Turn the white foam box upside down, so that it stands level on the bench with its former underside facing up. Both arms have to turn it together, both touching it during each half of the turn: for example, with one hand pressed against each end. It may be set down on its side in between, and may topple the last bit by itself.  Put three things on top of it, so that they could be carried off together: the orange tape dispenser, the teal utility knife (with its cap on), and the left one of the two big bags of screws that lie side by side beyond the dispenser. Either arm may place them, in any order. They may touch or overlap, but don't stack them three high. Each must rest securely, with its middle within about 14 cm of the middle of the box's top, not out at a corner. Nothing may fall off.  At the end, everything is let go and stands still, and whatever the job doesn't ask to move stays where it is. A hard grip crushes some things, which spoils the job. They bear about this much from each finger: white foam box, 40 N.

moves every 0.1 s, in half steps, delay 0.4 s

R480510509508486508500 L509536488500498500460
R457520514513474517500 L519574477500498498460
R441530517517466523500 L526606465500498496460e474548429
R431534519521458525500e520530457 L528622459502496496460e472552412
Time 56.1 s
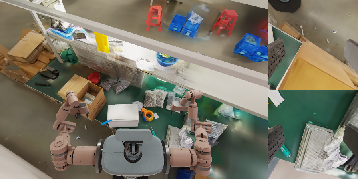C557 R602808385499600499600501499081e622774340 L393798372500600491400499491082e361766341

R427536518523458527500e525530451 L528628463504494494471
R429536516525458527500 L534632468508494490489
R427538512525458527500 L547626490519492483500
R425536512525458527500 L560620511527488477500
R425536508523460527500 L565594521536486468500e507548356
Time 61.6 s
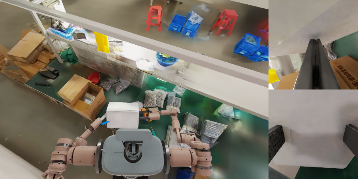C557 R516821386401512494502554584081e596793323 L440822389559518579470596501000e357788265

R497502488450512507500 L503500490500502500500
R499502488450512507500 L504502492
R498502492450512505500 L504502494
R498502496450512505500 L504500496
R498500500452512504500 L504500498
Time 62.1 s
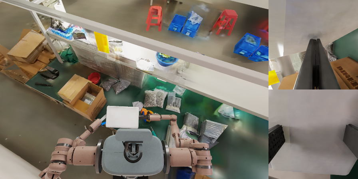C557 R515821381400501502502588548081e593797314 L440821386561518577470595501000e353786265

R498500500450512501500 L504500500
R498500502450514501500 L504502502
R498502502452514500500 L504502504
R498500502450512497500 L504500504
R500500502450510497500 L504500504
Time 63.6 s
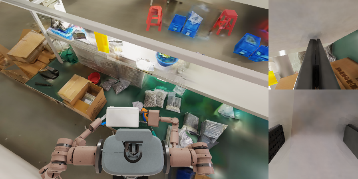C557 R516825384407531522496550413081e584802298 L440825389561518577470596501000e351785271

R498530502474500495500 L504532498
R498522502480500497500 L504526498
R498516500490500497500 L504520498
R498512500 L506514498
R498506498 L504506498
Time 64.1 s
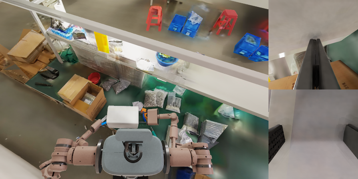C557 R516834385410543512497519402081e584800306 L440834390561518577471596501000e350785277

L504500498
L504500498
L504500498
L504500496
L504500496
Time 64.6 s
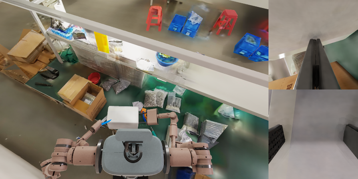C557 R516837385411545509497512401081e585799309 L440838390561518577471596501000e350785279

L504502498
L504500498
L504500496
R510500501 L492502498
R522500499 L480500499
R550486499502496498472 L473498485
R572474498506490494473 L467494472
R560482493517472485490 L464492464
R545492486525456475500 L460494460
R539496478527450471500 L466496464
R540502468527448473500 L470496468
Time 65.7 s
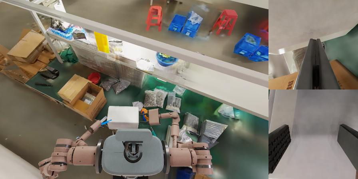C557 R524834384411545506501514401057e590798311 L436837387562518576471596501000e347782279

R538506462527448473500 L483498483
R536508458527448473500 L494502494
R536510454527448473500
R536512452525448473500
R536514452525446475500
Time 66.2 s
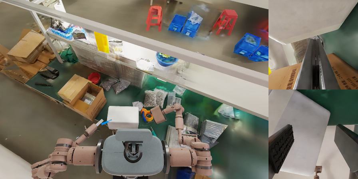C557 R535834377427566482548532419056e601793322 L428835379562518576470595501000e341777275

R536514452525446475500
R537514450525448473500
R537514450525446475500
R538516452523446475500
R538516454523446475500
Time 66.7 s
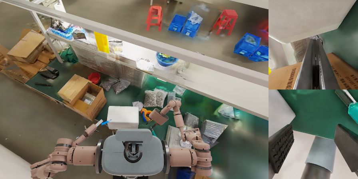C557 R543837365454584472584533457055e606789326 L428835379562518576470595501000e340776274

R534514456523448477500
R532512458521452479500
R528510465519460483500
R523508471515466485500
R513504485506482492500
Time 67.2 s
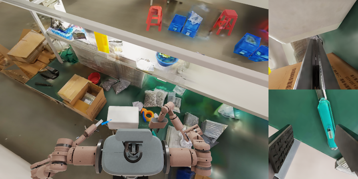C557 R552841352488597479598515511055e610788326 L428835379562518576470595501000e340776274

R504500496
hold
hold
hold
hold
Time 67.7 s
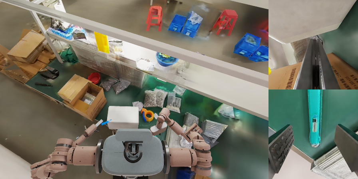C557 R558843344504599490592500539055e613788325 L428835379562518576470595501000e340776274

R500518508512498505500
R499534516521496511500
R502548508514498507500
R506556500
R502552498
R502546496e514498495
R502538498e516494501
R502530500
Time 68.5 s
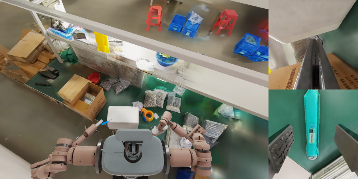C557 R558851347500600500592500540055e620788321 L428835379562518576470595501000e340776274

R502516500500500500460
R500504498500498500460
R500500500500498500468
R500500500500500500474
R500500500500500500474
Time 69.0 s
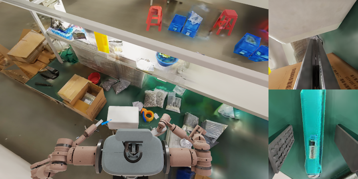C557 R558860347500600499592501540043e621788320 L428835379562518576470595501000e340776274

R500500500500500500474
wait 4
R494464502498508502490
R490426505496516504490
R475400521496520506490
R460388532496522506490
R448384543498518508490e448462573
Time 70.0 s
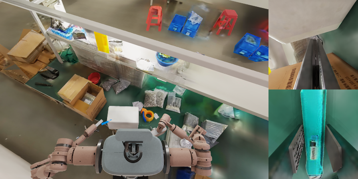C557 R558859346500600499592501539027e621788320 L428835379562518576470595501000e340776274

R441388549501516510490e446456575
R437392553503514510490
R433396551503514510490
R421400552505512510490
R415408552505510512490
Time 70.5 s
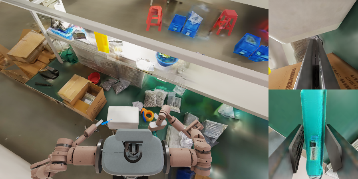C557 R550833353494600496597507522027e612782333 L428835379562518576470595501000e340776274

R401422549505510512490
R394434547503508512490e424446536
R382450542503506512490e423450526
R378466542503508512490
R374482538499506512490
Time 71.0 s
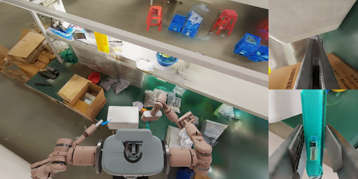C557 R528806367483599501598516508027e591770348 L428835379562518576470595501000e340776274

R374492534499506510490
R380502528500506508490
R389512524498504508490
R411528518496504508490
R431538513496506506490e468480494
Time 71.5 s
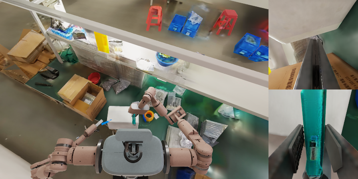C557 R500799377474597503597526502027e573760352 L428835379562518576470595501000e340776274

R460544506496504502490e488490499
R486546501
R498530500
R500516498
R500506500
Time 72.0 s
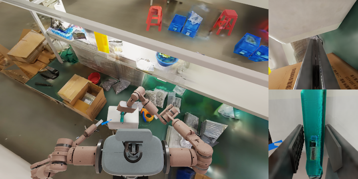C557 R477806383468595502595532496027e559754350 L428835379562518576470595501000e340776274

Re506494506
Re506494506
hold
hold
hold
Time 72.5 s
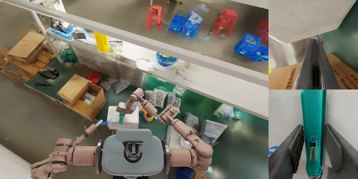C557 R475811383468595501595532497027e559754349 L428835379562518576470595501000e340776274

R500498500498500500518
R500496500498500500518
R512462501502494504526
R524430499506488506515
R546436502513468511505
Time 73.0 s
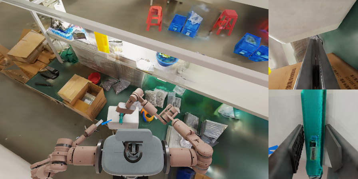C557 R475811383468595501595532496030e560754350 L428835379562518576470595501000e340776274

R562452503519448517500e601508531
R596476509519446517500e629520525
R620490512521446515500
R632510513521448513500
R634524513521450513500
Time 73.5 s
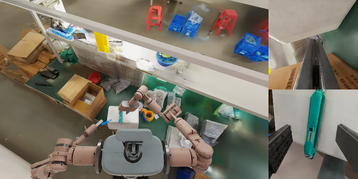C557 R481799382461592501591538517059e569754353 L428835379562518576470595501000e340776274

R629544515521448513500
R625560514521448511500
R613576514522450509500
R605588513524452507500
R593598513526452505500e554532455
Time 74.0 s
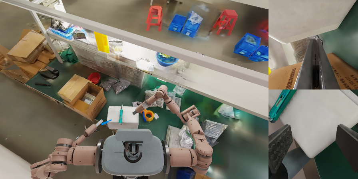C557 R514801385449586495556538574059e605762352 L428835379562518576470595501000e340776274

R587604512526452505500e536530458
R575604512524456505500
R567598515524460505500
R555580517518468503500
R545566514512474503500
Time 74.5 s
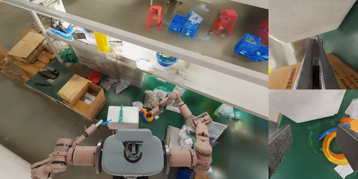C557 R538821388446584490512519597059e624768343 L428835379562518576470595501000e340776274

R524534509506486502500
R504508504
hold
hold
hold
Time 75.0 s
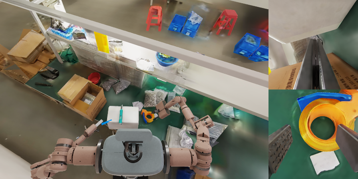C557 R553842392447584488479501598059e627771339 L428835379562518576470595501000e340776274

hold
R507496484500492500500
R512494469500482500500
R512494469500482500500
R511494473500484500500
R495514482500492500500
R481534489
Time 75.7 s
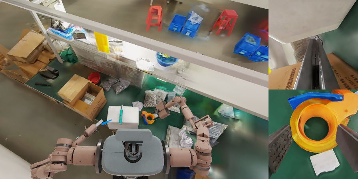C557 R553842391447583486475500597059e627771339 L428835379562518576470595501000e340776274

R475544487
R469548486
R473544489
R477538489
R480530491
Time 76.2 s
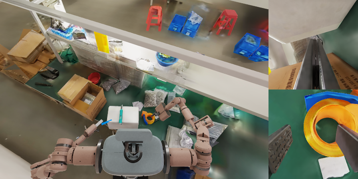C557 R552846385448583481466500594059e626772338 L428835379562518576470595501000e340776274

R482524493
R490512495500500500460
R498504498500500500460
R500502498500498500463
R500502498500498500470
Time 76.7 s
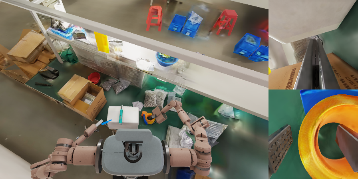C557 R547855383448583481466500594059e622776337 L428835379562518576470595501000e340776274

R500500500500500500470
R500500500500500500470
hold
hold
hold
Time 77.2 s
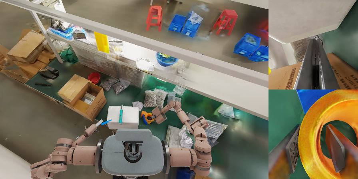C557 R546856383449584481466500594031e622776336 L428835379562518576470595501000e340776274

hold
R504460498500506500490
R508420498500514502490
R514390503502516504490
R518374505502520504490
R508366504504518504490
R500362504504516504490
R476370503504514504490e505478520
R454376504506510504490e482480531
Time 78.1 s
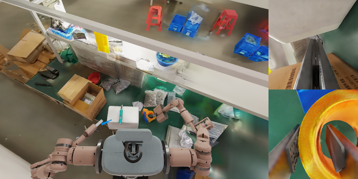C557 R547835382445582488479501598031e629773335 L428835379562518576470595501000e340776274

R418396500506506504490
R396414499504506502490
R376438494
R366456491502498502490
R360470487
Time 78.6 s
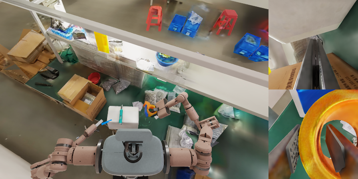C557 R541806383442581496492499600030e632767339 L428835379562518576470595501000e340776274

R357478483502500502490
R357486481
R357492479500498500490
R361500479e370492499
R361504477500500498490e372488490
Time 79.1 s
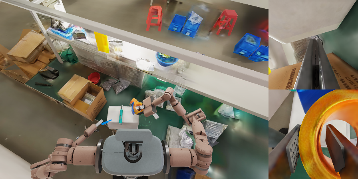C557 R505793381441581499496499600030e605763351 L428835379562518576470595501000e340776274

R365512473498502498490
R375518474
R407536479498502496490
R431550482496502492490
R463552488498500494490
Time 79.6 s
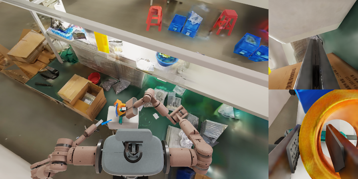C557 R470794376442581499498500600030e576761351 L428835379562518576470595501000e340776274

R484548493e496504496
R496534498e510500505
R502518500
R502506500
hold
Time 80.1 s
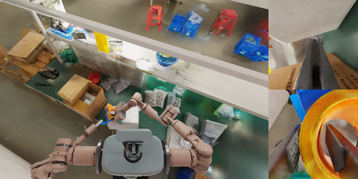C557 R454806372445583499498501600029e561758348 L428835379562518576470595501000e340776274

hold
hold
R500500500500500500527
R500500500500500500527
R500500500500500500515
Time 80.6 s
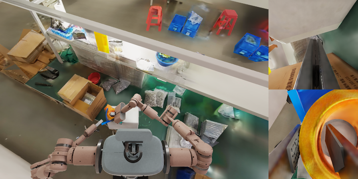C557 R454807372445583498499501600029e562759348 L428835379562518576470595501000e340776274

hold
hold
hold
R520470501
R542438502
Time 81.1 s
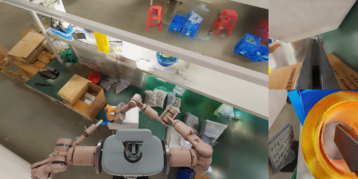C557 R454807373444583499498500600055e563758349 L428835379562518576470595501000e340776274

R564416507510496501527
R578402510520490501527
R599434525530484502508
R616468542538482504500
R626498550536486502500
R626514552530490500500
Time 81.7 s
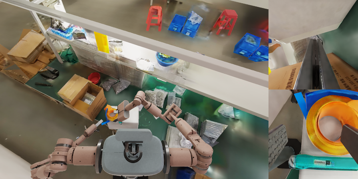C557 R466792373444583502495494600081e574757353 L428835379562518576470595501000e340776274

R625526556528492499500
R623534556530492500500
R619542554530494500500
R619550556528496497500
R611560554530496498500
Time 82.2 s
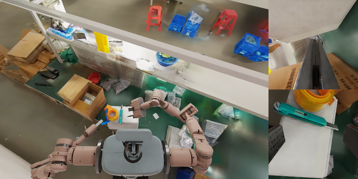C557 R496789385442579520481463591081e604759353 L428835379562518576470595501000e340776274

R607566554532498498500
R606576549532500496500e598512419
R600582547534502496500e584508420
R594588547536504494500
R592594545536506494500
